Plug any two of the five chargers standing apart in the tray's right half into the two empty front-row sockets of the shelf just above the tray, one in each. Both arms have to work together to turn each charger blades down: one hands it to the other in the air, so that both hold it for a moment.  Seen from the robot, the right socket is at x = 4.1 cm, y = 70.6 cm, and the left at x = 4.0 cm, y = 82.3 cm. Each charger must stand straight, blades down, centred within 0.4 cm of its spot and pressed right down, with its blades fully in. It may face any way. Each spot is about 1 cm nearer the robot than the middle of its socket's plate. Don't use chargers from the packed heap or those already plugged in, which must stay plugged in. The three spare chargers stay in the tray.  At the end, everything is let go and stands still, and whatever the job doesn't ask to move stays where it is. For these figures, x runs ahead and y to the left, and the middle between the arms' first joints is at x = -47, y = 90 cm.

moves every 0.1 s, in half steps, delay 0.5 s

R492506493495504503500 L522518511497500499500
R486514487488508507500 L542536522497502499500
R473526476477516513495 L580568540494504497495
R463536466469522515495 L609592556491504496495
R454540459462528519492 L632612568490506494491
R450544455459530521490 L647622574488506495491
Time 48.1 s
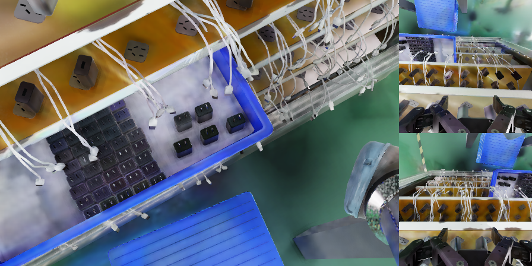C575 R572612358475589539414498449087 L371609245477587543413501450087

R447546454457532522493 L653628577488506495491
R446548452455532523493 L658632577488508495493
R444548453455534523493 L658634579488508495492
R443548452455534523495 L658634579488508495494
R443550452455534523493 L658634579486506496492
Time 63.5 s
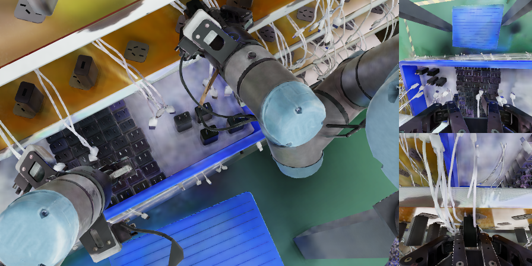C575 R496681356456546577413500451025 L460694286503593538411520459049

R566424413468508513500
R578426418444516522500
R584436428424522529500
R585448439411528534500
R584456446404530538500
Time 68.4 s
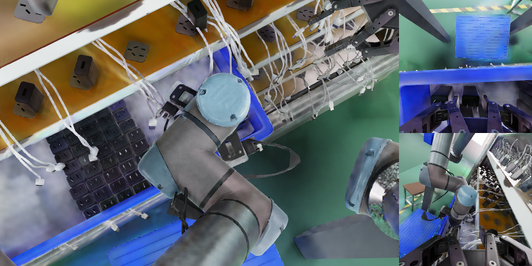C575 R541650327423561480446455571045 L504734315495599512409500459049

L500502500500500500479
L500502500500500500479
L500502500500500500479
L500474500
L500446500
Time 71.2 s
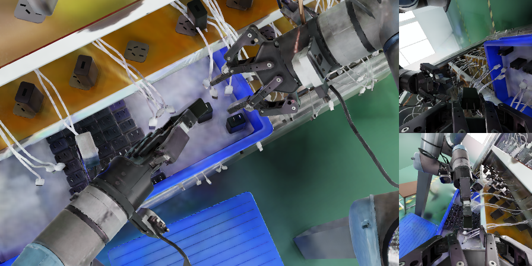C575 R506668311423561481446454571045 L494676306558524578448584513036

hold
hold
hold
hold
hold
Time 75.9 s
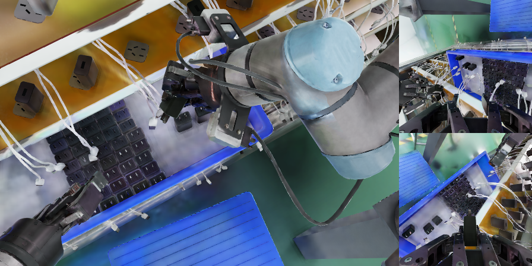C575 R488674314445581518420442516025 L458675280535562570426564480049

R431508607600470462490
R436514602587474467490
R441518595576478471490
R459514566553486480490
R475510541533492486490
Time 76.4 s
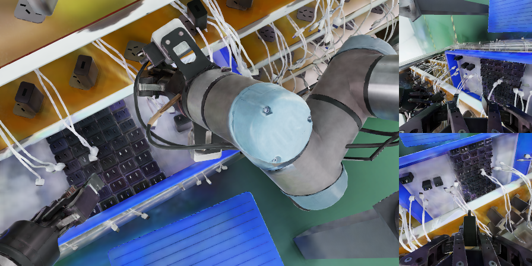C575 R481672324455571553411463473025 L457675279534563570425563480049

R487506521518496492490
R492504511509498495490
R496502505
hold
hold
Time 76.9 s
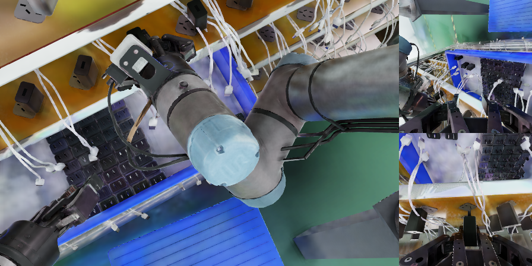C575 R472673339456550574412495452025 L457675279534563570425563480049

hold
hold
hold
R503506501
R503512501
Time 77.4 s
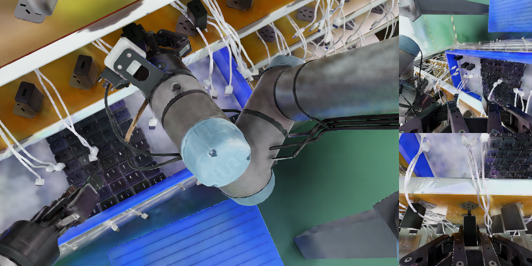C575 R471674341457547577413500451025 L457675279534563570425563480049

R503520501
R503526501
R501528502
R501530502
R501528502
R501528502
R500528500
R500524500
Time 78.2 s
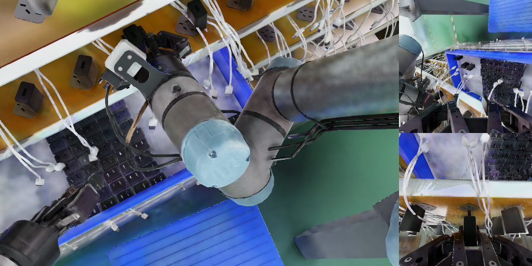C575 R471676341456547577413500451025 L457675279534563570425563480049

R501518497
R501514497
R501508497
R501506497
R501506497
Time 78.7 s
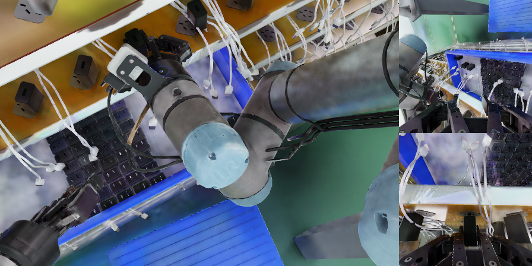C575 R471679341457547577413500451025 L457675279534563570425563480049

R501506497
R501506497
R501506497
R499506498500500500520
R499506498500500500520
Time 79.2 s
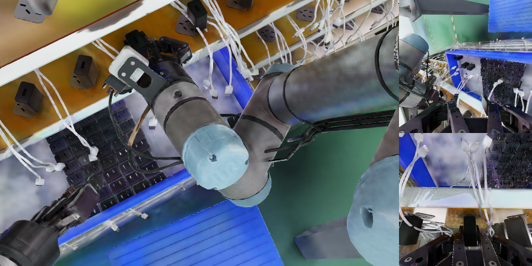C575 R471681341456547577413500451025 L457675279534563570425563480049

R507496484500500500520
R516484471499498498520
R531460448499500498513
R543440430
R551426414
R555420405
R551426412
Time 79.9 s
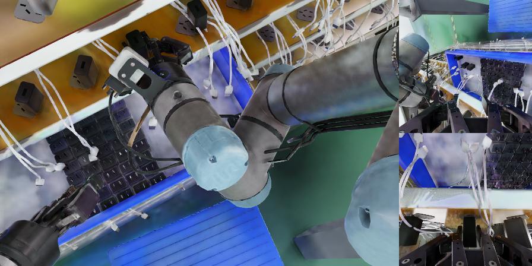C575 R471681341456547577413500451038 L457675279534563570425563480049

R547434421
R535454444
R523470464
R514484481
R507492492
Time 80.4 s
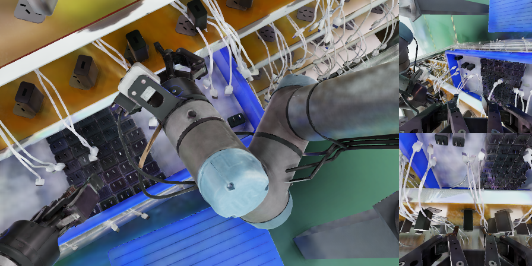C575 R477672330457547577413500451045 L457675279534563570425563480049

R504496495
hold
hold
hold
hold
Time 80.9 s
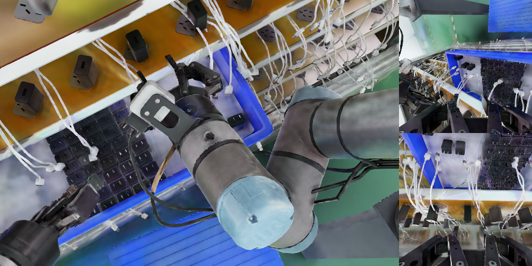C575 R482666322457547577413500451045 L457675279534563570425563480049

hold
hold
hold
hold
hold
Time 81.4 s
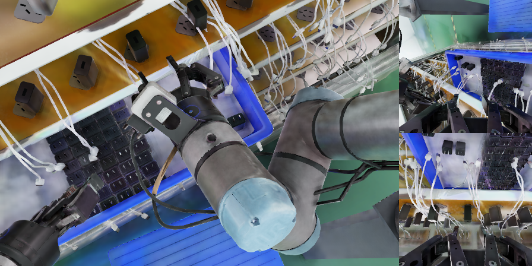C575 R482665322457547577413500451045 L457675279534563570425563480049

hold
hold
hold
hold
hold
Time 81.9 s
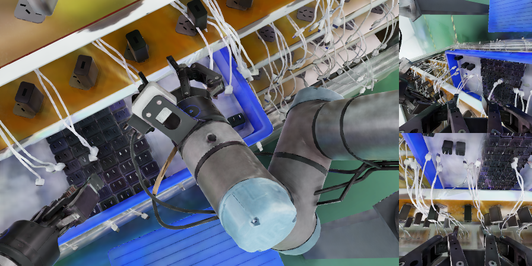C575 R482665322457547577413500451045 L457675279534563570425563480049

hold
hold
hold
hold
hold
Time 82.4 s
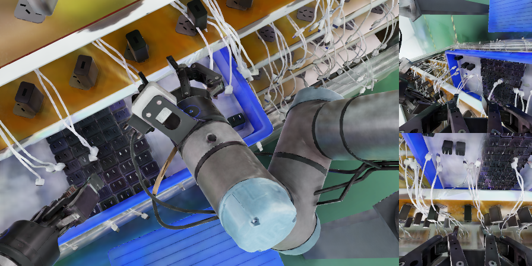C575 R482665322457547577413500451045 L457675279534563570425563480049

done
